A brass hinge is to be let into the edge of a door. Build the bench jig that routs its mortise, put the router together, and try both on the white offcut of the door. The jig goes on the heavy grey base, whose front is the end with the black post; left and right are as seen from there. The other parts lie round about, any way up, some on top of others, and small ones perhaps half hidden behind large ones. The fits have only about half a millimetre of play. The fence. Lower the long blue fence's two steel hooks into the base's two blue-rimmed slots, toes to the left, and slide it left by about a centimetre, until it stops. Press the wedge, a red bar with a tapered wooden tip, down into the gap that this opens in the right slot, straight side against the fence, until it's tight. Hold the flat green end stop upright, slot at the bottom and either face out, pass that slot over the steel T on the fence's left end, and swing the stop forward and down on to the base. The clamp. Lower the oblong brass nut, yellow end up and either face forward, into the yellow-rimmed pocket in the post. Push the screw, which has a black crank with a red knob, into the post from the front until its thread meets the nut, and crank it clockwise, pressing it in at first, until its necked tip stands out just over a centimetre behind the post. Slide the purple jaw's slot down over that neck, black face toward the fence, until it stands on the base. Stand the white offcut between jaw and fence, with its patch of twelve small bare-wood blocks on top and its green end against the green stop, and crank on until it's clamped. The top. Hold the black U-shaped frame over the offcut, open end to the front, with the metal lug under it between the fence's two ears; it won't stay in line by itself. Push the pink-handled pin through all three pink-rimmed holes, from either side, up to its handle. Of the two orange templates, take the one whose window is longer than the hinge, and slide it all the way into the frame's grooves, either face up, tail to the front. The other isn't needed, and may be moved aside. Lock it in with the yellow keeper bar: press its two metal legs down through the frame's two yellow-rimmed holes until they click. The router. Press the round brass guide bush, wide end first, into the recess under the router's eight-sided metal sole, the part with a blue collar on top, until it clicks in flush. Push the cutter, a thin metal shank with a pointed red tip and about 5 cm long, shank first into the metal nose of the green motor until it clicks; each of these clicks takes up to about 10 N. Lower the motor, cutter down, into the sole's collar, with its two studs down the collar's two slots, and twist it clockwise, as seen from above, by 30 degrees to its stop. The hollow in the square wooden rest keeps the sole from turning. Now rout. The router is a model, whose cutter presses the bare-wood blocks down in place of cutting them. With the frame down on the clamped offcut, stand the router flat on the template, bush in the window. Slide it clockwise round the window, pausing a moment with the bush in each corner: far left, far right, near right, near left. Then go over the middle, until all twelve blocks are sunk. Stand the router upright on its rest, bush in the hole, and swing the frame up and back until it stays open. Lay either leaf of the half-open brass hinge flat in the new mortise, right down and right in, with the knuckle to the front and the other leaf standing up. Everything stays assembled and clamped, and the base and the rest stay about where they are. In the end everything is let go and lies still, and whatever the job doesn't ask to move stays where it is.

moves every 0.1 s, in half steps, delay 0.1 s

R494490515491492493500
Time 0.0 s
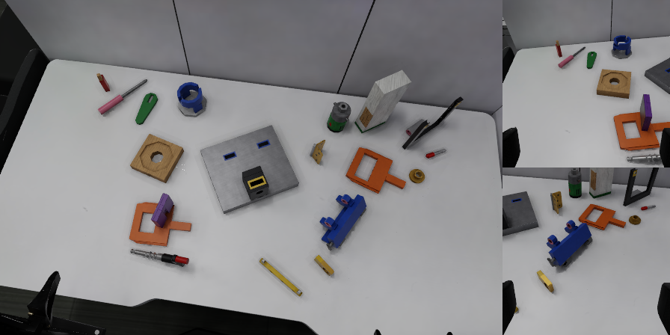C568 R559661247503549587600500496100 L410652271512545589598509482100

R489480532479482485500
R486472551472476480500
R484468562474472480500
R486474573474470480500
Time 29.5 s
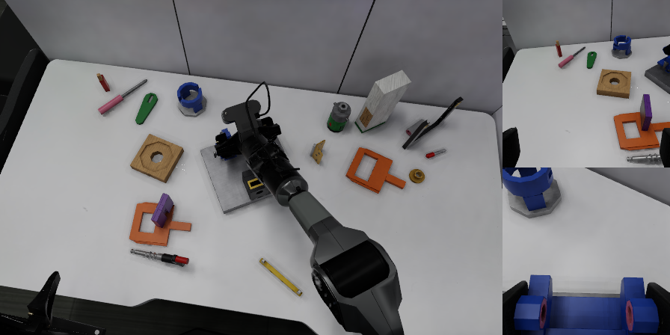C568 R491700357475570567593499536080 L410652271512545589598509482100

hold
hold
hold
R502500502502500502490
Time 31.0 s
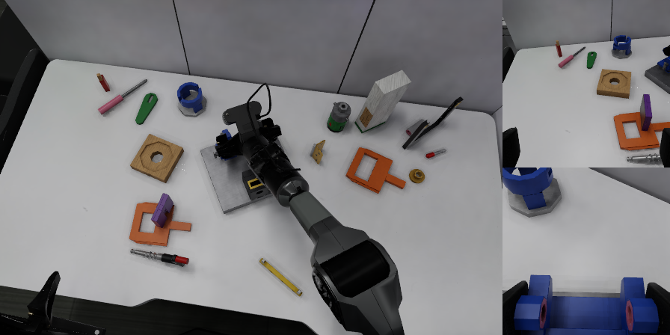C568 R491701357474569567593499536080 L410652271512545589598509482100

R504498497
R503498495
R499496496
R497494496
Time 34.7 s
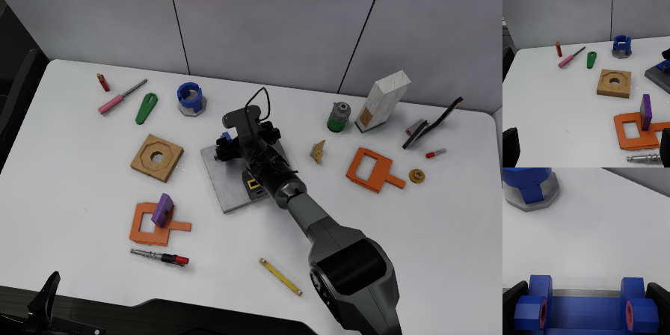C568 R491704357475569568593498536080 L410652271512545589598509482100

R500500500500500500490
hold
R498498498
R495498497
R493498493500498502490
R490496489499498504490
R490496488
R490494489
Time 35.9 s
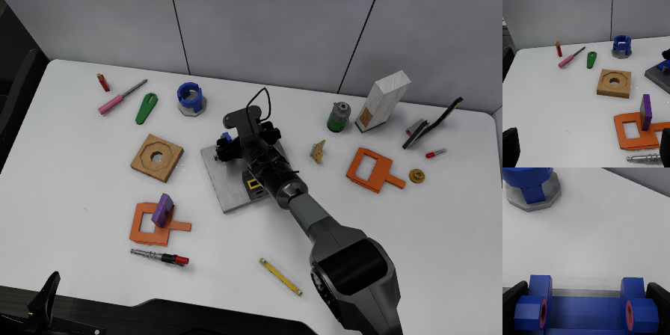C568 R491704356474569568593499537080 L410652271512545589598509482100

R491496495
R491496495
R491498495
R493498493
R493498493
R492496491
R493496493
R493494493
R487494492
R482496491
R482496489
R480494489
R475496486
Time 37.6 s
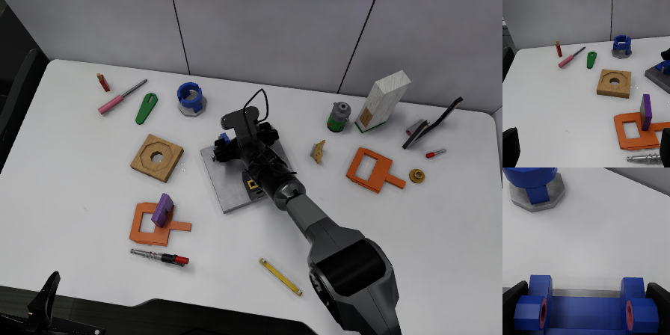C568 R490704356474568568593499537080 L410652271512545589598509482100

R478496488
R480496487
R480496487
R480496489
R482496489
R482496489
R500500500500500500490
R500500500
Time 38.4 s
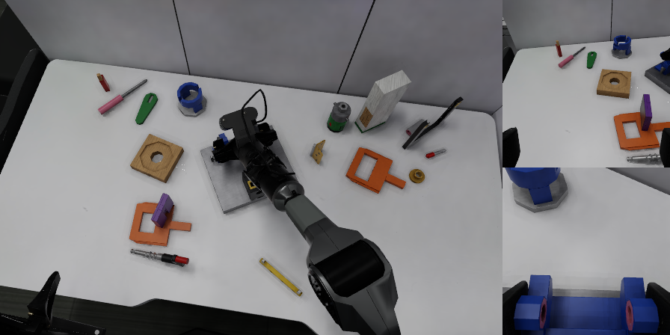C568 R489704356474568568593499537080 L410652271512545589598509482100

hold
hold
R502502502 L503490528494498503460
R507502503 L507480556489496508460
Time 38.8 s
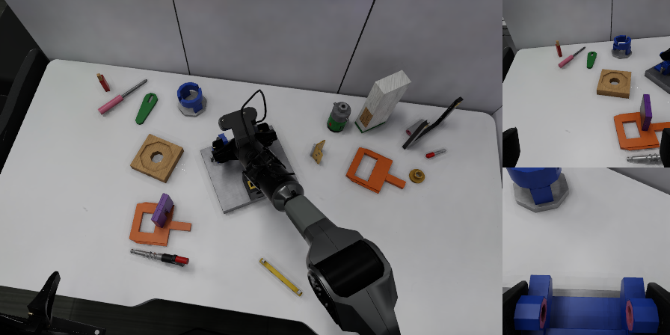C568 R489704355474568568593499537080 L410652271512546588598509482093

R509502505 L509468578488496510460
R509504505 L506468562493496507473
R509502505 L505476564494498503486
R509502505 L502484573492496503500
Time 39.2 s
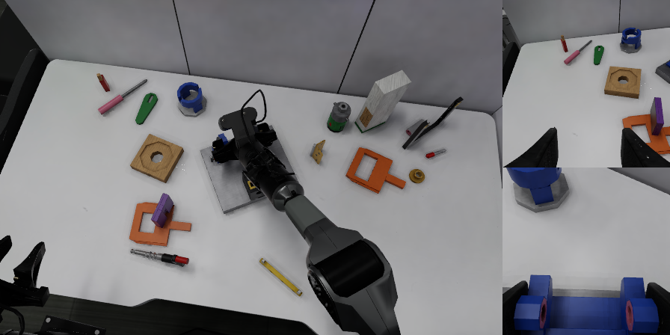C568 R489704355473568568593499537080 L410649281507553585598513484042

R509504505 L500486587490494504500
R509502505 L497488567494494503500
R509502505 L491494568494494503500
R507502503 L486500575494494503500
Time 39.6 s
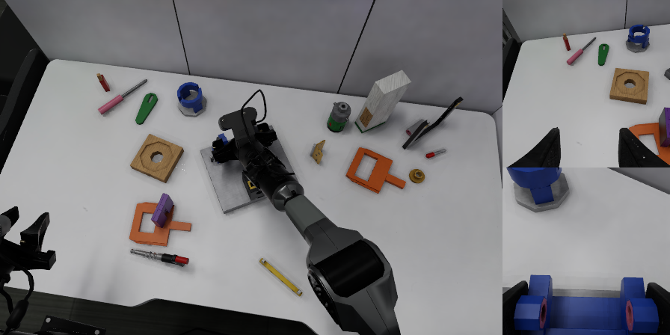C568 R489704355473569568593499537080 L410649292503559581598515486040

R507500503 L484506586492494503500
R507500503 L491502566
R507500503500502498514 L487508565496496499500
R504500501500502500509 L479514570494494501500
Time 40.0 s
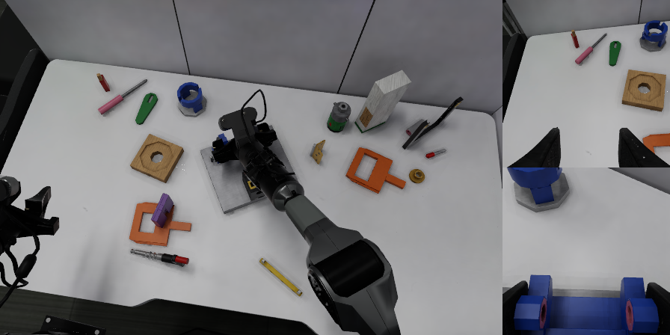C568 R489704355473569568593499537080 L408651303499563578598516488040

R504500501500502500507 L475522579492494501500
R504500501 L482514560496494501500
R504502499 L482516562498494498500
R504502499 L479520568498494498500
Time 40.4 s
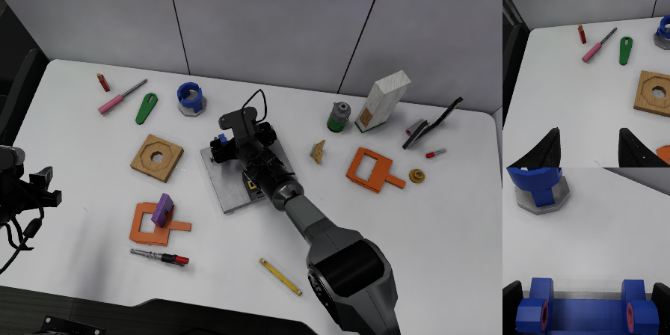C568 R489703356473568568593500537089 L404655313496568573598516490040

R504502499 L475522579500494498500
R504502497 L482516560
R507494491 L495510566505498495500
R508488485 L507498576511500492500
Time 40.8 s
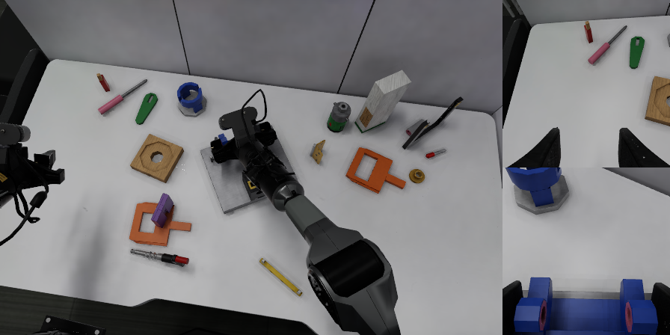C568 R489704356473568568593500537089 L401660323495570571599515492040

R509480478 L513496591512500490500
R507480483 L512494569511500492500
R508476485 L514498571511500492500
R509476482 L515502577512498490500
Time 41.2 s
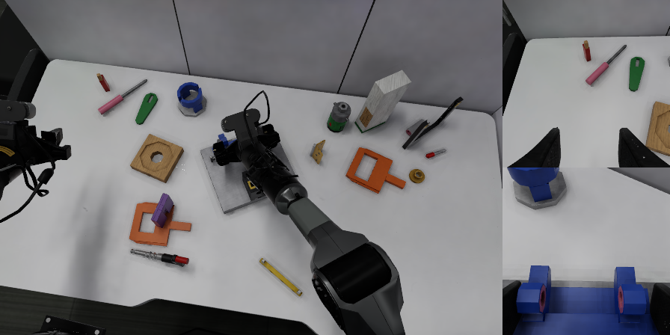C568 R491702353474569568593499536089 L402661335498567574599511493040

R509474480 L517504590514498489500
R506478485 L514500569511498492500
R514470486501504504500 L512504569511496492500
R521462482499506508500 L511510575513496492500
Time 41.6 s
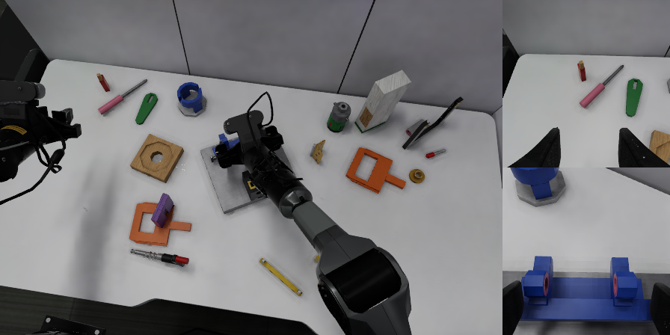C568 R492699350475569568593499536089 L404663347500564577600507494040

R527456481499508508500 L513516587514494489500
R522466486499506508500 L509510565511496494500
R531462481498510511500 L507514564511494494500
R542456473496514511500 L506520570511492494500
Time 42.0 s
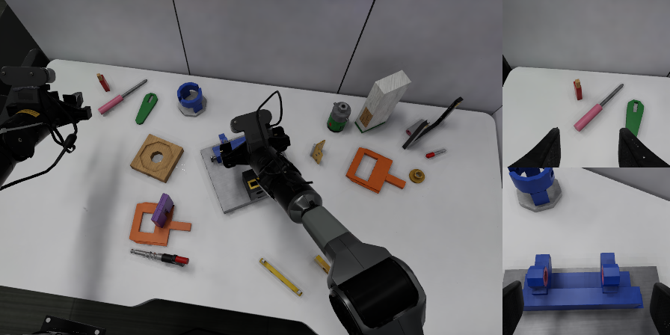C568 R496693348475569568595503532089 L406667358500560580600503497040

R549446467494516513500 L506528582513490494500
R537458478496514511500 L504520560509492494500
R540462471496514513500 L503526556510490496500
R546464462494514513500 L502532560510488496500
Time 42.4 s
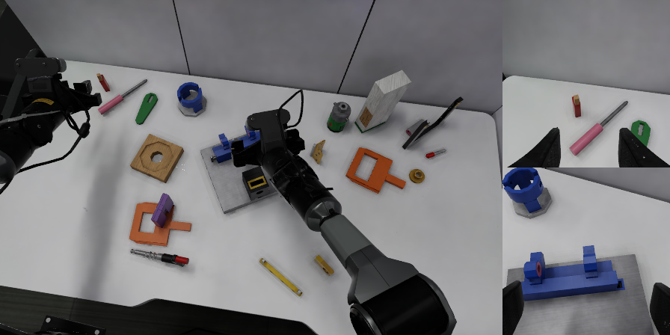C568 R502685344476568569596509525089 L406672368498557582600501501040

R555456454494518515500 L500542573512486496500
R539464467496514513500 L501532553508490499500
R538466463496514513500 L498536549508488499500
R543468454494516515500 L496544549508486499500
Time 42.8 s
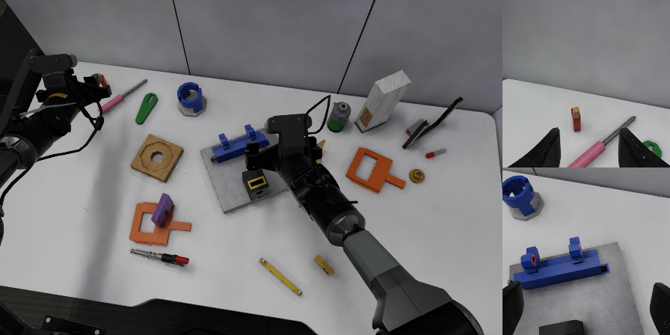C568 R509679338477568569597515517089 L406680377494554584600499508040

R552466445493518517500 L494554558508484501500
R538472461494514513500 L495542541506488501500
R537474457494514513500 L494544536506488501500
R540476447494514513500 L492552536506484501500
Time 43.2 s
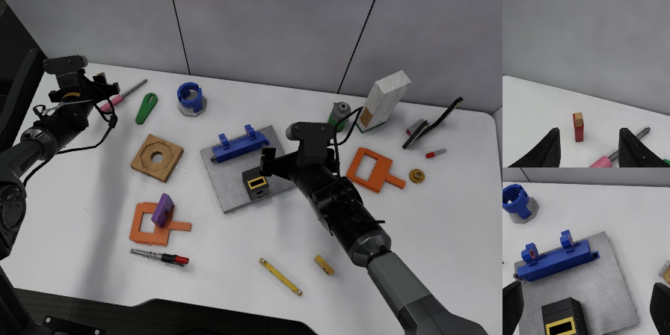C568 R516674331477568570597524508089 L405689384488553584599499515040

R548474435494516515500 L491564540507482503500
R535482454496512513500 L494548527504486501500
R534484452496514515500 L491548522505486503500
R539486441495516517500 L490552522505484505500
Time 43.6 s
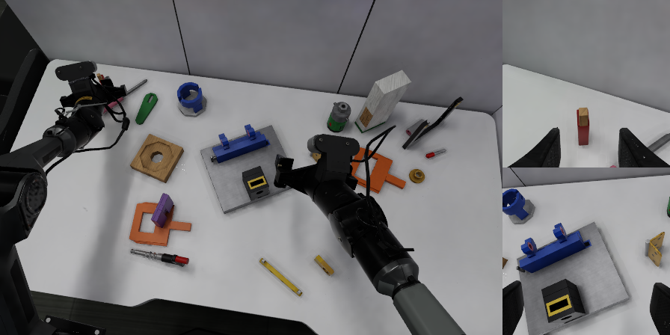C568 R522669322478568570595530500089 L404700389481551584597500522040

R545484430495518519500 L488564522505482505500
R544486424493518521500 L492546513503488504500
R542492422494520523500 L495520507502494502500
R538496425493518521500 L499498506
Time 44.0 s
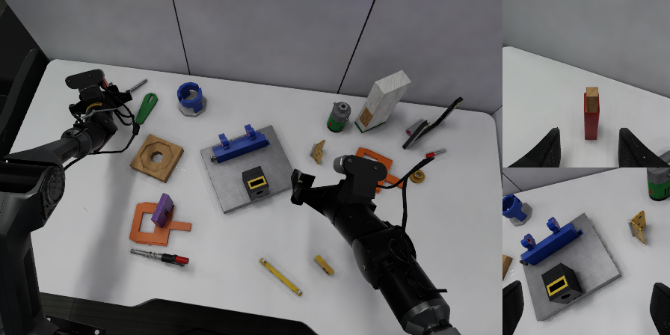C568 R529666311478567571591540490089 L402710391474551582595502530040

R525500445496512515500 L499488508
R521504454496510513500 L501490506
R515506457498508511500 L501492506
R515506459498508511500 L501494504
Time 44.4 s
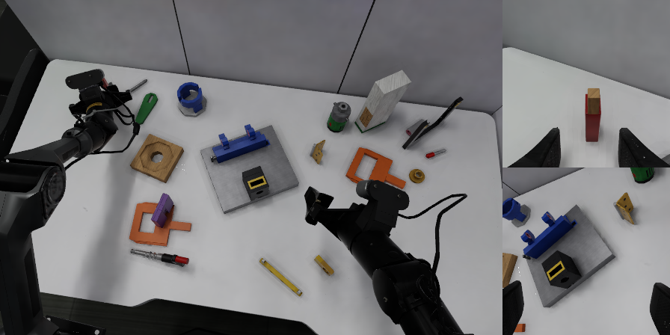C568 R534666302478567571586547483089 L402710391473550582595502530040

R512506463497508509500 L503496504
R511506472497506509500
R510506476497506509500
R509506478497504507500
